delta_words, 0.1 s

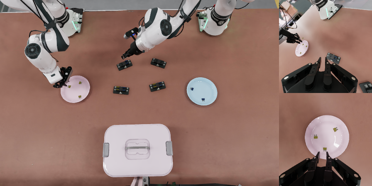R -484 984 435, 0 100 1, -26 1 -97, 28. L -109 884 556, -60 79 10, 60 37 71, 18. Camera 1034, -2 94 35, 100 2 0

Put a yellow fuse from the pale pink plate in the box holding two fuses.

R right 3 down 7 near 10 tipnear 1 close 1 L left 4 down 5 near 2 cw 1 close 1
